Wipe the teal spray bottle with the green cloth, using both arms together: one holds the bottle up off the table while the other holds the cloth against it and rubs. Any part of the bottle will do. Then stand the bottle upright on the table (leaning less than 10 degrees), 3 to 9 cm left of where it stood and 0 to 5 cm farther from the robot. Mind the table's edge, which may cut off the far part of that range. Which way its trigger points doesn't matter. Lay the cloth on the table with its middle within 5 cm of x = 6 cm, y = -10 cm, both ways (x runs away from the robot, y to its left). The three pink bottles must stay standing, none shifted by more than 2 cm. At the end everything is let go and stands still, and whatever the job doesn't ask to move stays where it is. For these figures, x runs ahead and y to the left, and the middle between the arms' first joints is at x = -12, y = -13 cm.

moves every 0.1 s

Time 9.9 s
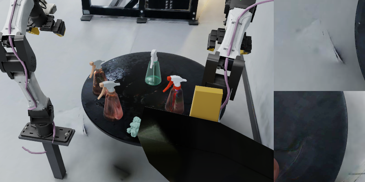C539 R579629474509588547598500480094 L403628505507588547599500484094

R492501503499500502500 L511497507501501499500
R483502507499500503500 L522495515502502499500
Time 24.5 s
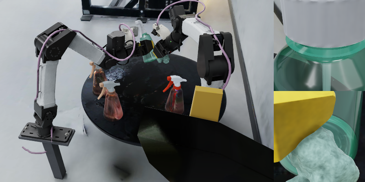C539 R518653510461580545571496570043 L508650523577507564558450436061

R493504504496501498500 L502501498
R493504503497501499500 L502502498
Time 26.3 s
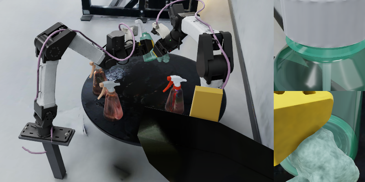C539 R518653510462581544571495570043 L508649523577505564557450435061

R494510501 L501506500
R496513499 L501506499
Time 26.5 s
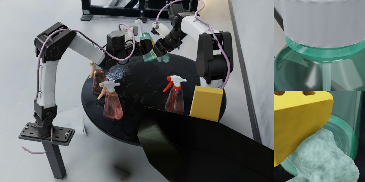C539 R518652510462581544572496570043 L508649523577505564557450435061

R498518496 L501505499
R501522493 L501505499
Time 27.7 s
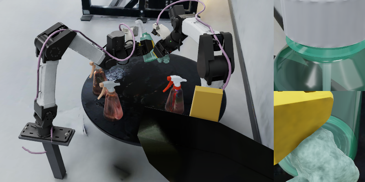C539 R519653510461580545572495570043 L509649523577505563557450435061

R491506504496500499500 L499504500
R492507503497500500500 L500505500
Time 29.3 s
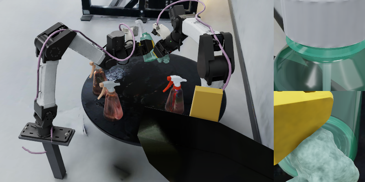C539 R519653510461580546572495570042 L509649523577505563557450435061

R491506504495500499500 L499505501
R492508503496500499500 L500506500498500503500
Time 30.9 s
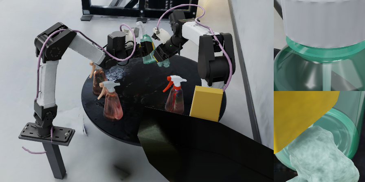C539 R519658508461581545572495570042 L508652523577509563559451435061

R499511495497500500500 L500496501
R500507497 L500496500
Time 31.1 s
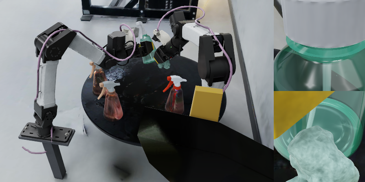C539 R520659508462581544572496569042 L508652523577509563559452436061

R500504499 L501496499
R499503499 L501497499
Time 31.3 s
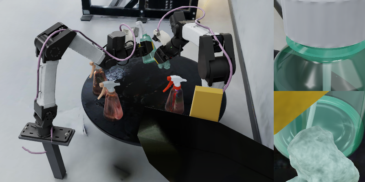C539 R520659508462581544572496569042 L508651523577509564559452435061

R499503499 L501497499
R499503499 L501498499
R499503499 L501498499
R499502499 L501498499
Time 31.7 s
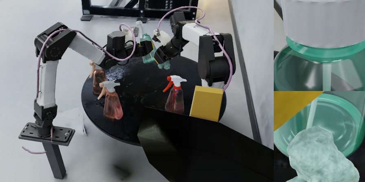C539 R520660507462581544572496569042 L508651524577508564559452435061

L501499499
L501499499
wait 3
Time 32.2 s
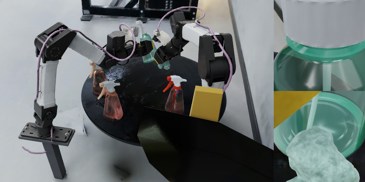C539 R520660507462581544572497569042 L508651524577508564559452435061

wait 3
R499491494 L500499500
R498482489499501500500 L499497501
R494474483496506500500 L498496502501501502500
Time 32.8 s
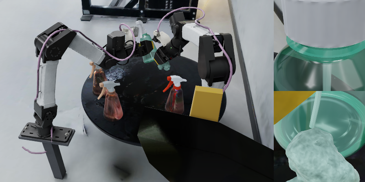C539 R519660506462583541573499569042 L508650523577507563558451434061

R491465480494512500500 L497495503503500503500
R490460480493518501500 L496495505504499505500
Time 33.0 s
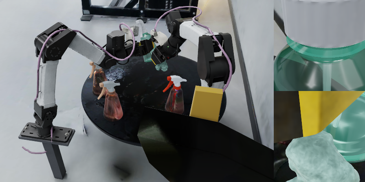C539 R516658502463585537575503567042 L509648523579504561555451432061

R494459481493524501500 L494498507504498507500
R500465482492528500500 L491506510504496511500
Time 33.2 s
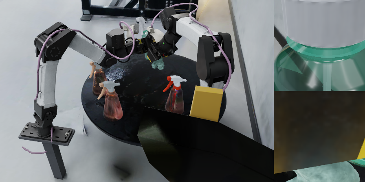C539 R512654499466587536580507559042 L510645522581500559552452429061

R502470482491529500500 L489512511504494514500
R503476482490530500500 L488513512505494515500
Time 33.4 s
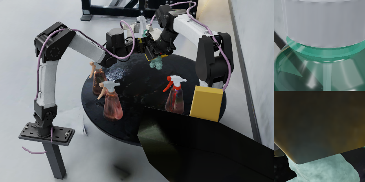C539 R511652496471589534587510548042 L511643522581499558551455427061

R501480484490530500500 L488516513505493516500
R499486486490529500500 L488519515505493518500
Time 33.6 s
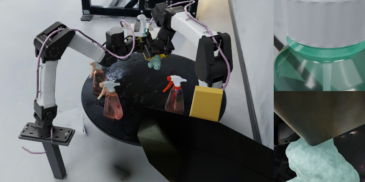C539 R510650494474591532591512539042 L511642522582497558552458425061

R498491488490529500500 L487521516505492519500
R500497489490530500500 L487521518505492519500
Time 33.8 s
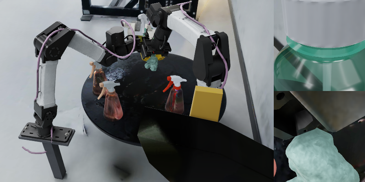C539 R507650491477593528596516525042 L511641522582497558553465423061

R501501488489530499500 L486523519504492519500
R501508487488530499500 L486521519504492518500
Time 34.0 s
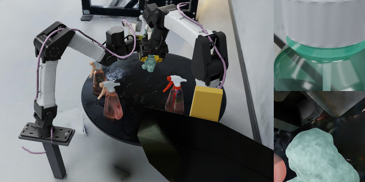C539 R506651489480594526598518511042 L511642522582499557554470422061

R500514485487529498500 L486518520504492517500
R500523484486529498500 L486515521504491516500
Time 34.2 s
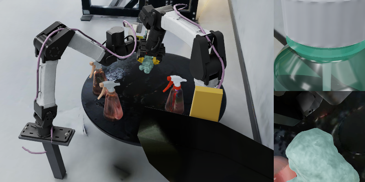C539 R504652488481595525598519501042 L511644522582501557555474421061

R500532481484528497500 L487510522504491514500
R501543479483526496500 L487506523505491511500
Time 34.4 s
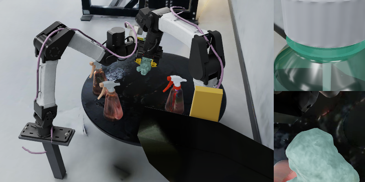C539 R502655488483595524597521485042 L511648522583507556556480419061

R501552477482523496500 L486499524505490508500
R501554476482519495500 L486490525506490505500
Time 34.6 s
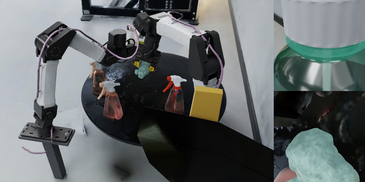C539 R501660488484596524594522474042 L511653522583514554556484419061

R500558473483513495500 L485478526507489501500
R499562470483509495500 L485466527510489497500
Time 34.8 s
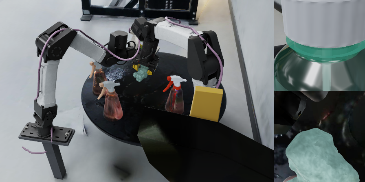C539 R500663488485595526592523469042 L511657522582519554557487419061

R499566467482505494500 L486456528511489494500
R497569463481502495500 L487444528514489490500
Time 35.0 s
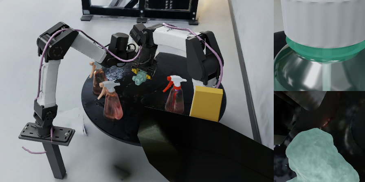C539 R499670490486595529590524464042 L509664522580528553557490419061

R499557461480499495500 L488433528515489486500
R501549459478498494500 L490426528516490483500
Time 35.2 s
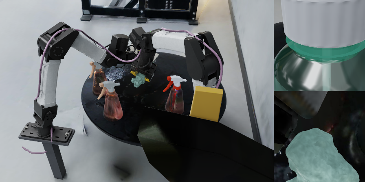C539 R498673491486594532589526463042 L508667522579531553558492419061

R503542456476496494500 L492419526516490480500
R505540454475496493500 L494418526516490479500
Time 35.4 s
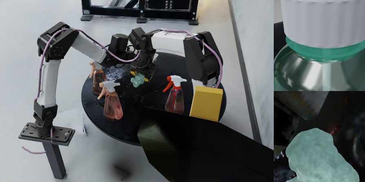C539 R497673492485593534589527463042 L508667523578532553558493419061

R506540452474495493500 L494418525516490479500
R506540451474495493500 L494418525516490479500
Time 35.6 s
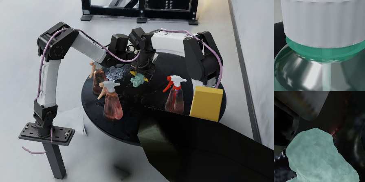C539 R497673492485593534589528463042 L508667523578532553558493419061

R507540451474495493500 L495419523516491479500
R507541449473495493500 L496421521515491480500
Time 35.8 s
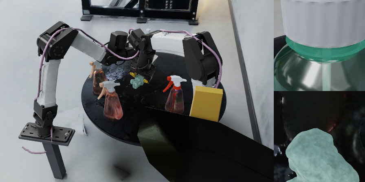C539 R497679486486596524590522462042 L508652529578516560562490422061

R503550452476495493500 L497437512515495486500
R502522484492499497500 L497514497502499505500
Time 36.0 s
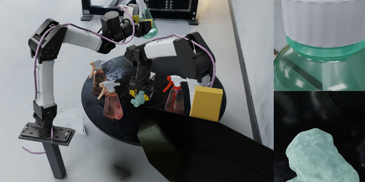C539 R498691473492600502593508464042 L505618530575481563563490423061

R498497510506502502500 L507590502488501522500
R497486521510503503500 L515621507480501530500
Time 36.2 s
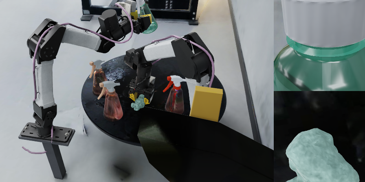C539 R497693472492600500593508464042 L505617530575479563562490422061

R499484523511503502500 L514616505481501529500
R500484523511503502500 L511606503482501528500
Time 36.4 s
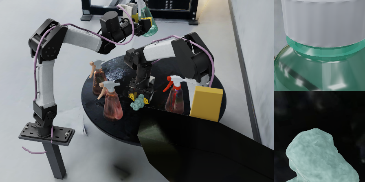C539 R497693472491600500593508464042 L505621530575481563563491423061

R501484523511503502500 L510601503483502527500
R501484523511503502500 L509595503484501525500
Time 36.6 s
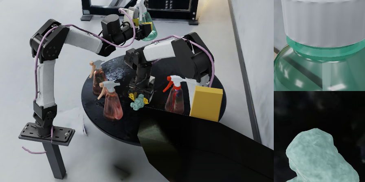C539 R497693472491600501593509464042 L506629531576489564564492423061

R501484520510502501500 L507577501486501521500
R497494517509502501500 L503551500490501515500
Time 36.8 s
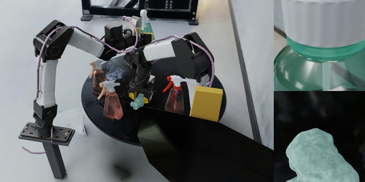C539 R497693474491600503593509463042 L507641531576501565565494424061

R494503512508502501500 L501524501495501510500
R492509508506501502500 L500509501498501506500
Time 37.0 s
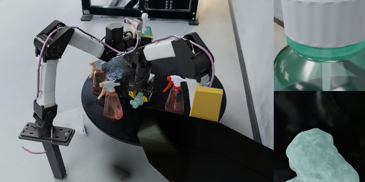C539 R496693477490599508592512462042 L507644531576505565565496424061

R492514503503500501500 L501505502499501504500
R494517498 L501501502499501503500
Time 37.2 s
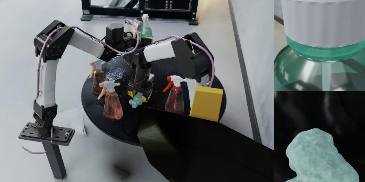C539 R495693478489599510592514462042 L507645531576506564565497424061

R493517497 L502500502
R495519495 L502499502500501502500
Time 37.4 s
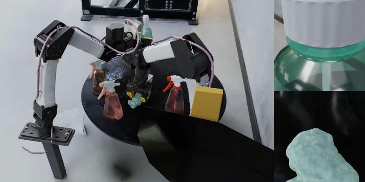C539 R494695478488599511591515462042 L507646531576507564564498424061

R498517495 L502497502
R499516495498500498500 L502496503
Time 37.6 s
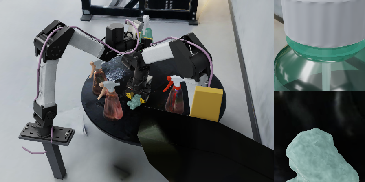C539 R493696478488599511591515462042 L507646531576508564564499423061

R498516495 L502496504
R497518495498500498500 L502495505500501501500
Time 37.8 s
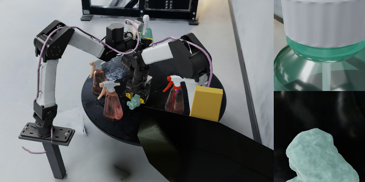C539 R493696478488599511591515462042 L507646531577508564564500423061

R497518494498499497500 L502495506
R499516494498499497500 L502496506
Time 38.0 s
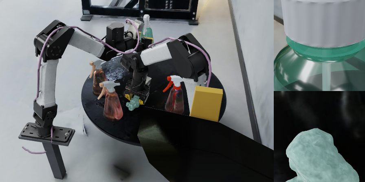C539 R492698478488599511591515462042 L507645531577507564564500423061

R501513495498499497500 L501497505
R502510495 L501498504
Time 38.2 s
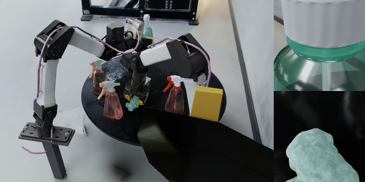C539 R492698478488599511591515462042 L507645532577507564564501423061

R502510495498500498500 L501498504
R502510495498500498500 L501498504
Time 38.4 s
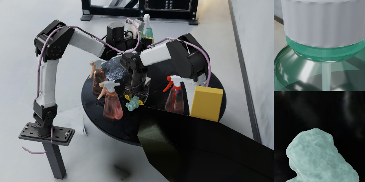C539 R492698478488599511591515462042 L507645532577508564564501423061

R502510495498500498500 L500498504
R502509495498499498500 L500499502
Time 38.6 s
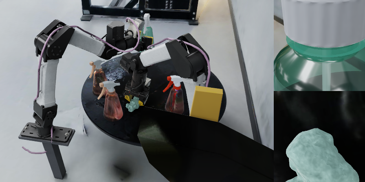C539 R492700477489599510591514462042 L507644533577508564564501423061

R502507496
R501503498
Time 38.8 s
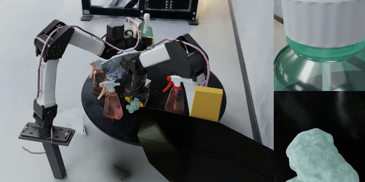C539 R492700477490599509592513462041 L507644533577508563564501423061

R500501499500500499505
hold
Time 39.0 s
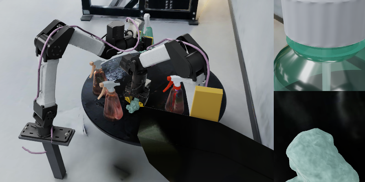C539 R492700477490599510592513462041 L507645533577509563564501423061

hold
hold
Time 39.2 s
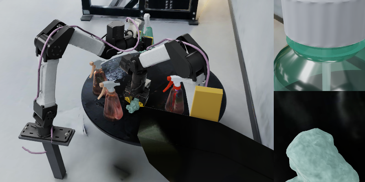C539 R492700477490599510592513462041 L507645533577509563564500423061

hold
R501501499499500500529
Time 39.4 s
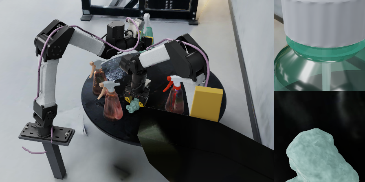C539 R492700477490599510592513462041 L507645533577509563564500423061

R501501499499500500529
R501501499499500500517
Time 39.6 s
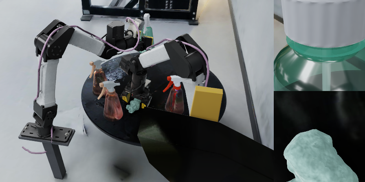C539 R492701477491599509592512462069 L507645533577509563564500423061

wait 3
R502488503
R505477506
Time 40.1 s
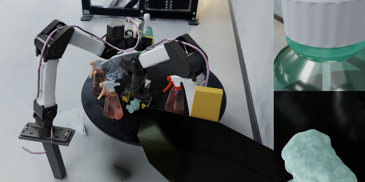C539 R492701476491599509592512462069 L507645533577509563564500423061

R507463507
R508450510
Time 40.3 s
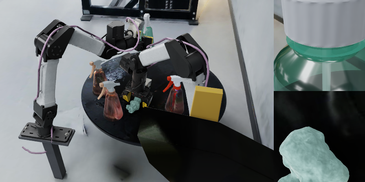C539 R493698477493599507592510461069 L507645533577509563564500423061

R508451509503499503500
R510447503503498501500 L501506501501498500500
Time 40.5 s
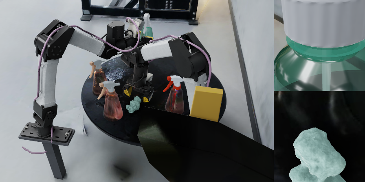C539 R494692478492599508591511461069 L507645533577509563564500423061

R511447498503498499500 L502512502501496500500
R513444496502498497500 L502518503501494500500
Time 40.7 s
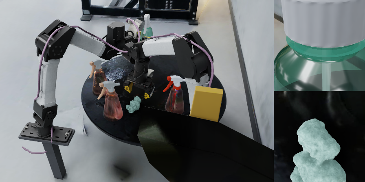C539 R495686478492599508592510461069 L507646533576508564565500424061

R514442493504499494500 L500525503501491500500
R515441489504500492500 L499529502501489500500
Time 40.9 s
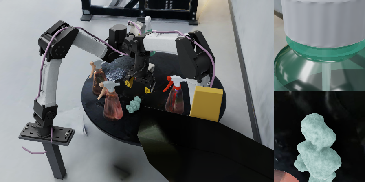C539 R496681478493599509592510461069 L508648534575508566566500425061

R517442484504500490500 L497533502500487500500
R516444480504501490500 L495541503500486500500
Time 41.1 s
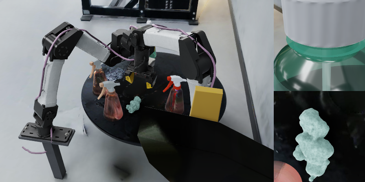C539 R497671476498599511592506462069 L509655534571509570570501429061

R515445477504501490500 L493545504500485500500
R515453480503502492500 L492539503501487499500
